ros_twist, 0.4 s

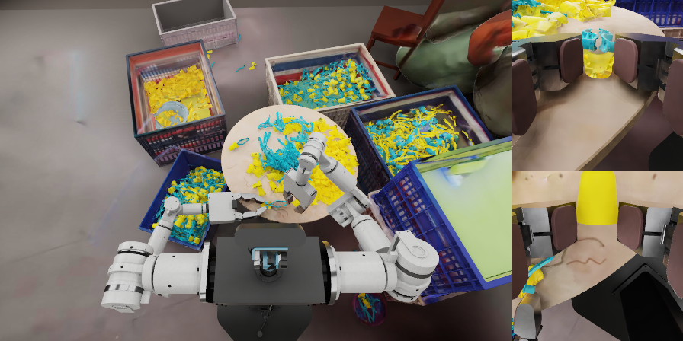R 371 -149 55, -1 0 -100, -77 -63 1, 33. L 384 0 19, 12 -98 -17, -99 -12 -1, 28. Camera -102 27 1354, 46 1 -89, 0 -100 -1

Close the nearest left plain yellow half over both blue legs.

right_twist: {linear: {x: 0.010, y: 0.056, z: 0.013}, angular: {x: 0.00, y: 0.00, z: 1.20}}
right_gripper: {position: 0.033}
left_twist: {linear: {x: 0.000, y: 0.000, z: 0.000}, angular: {x: 0.00, y: 0.00, z: 0.00}}
left_gripper: {position: 0.028}
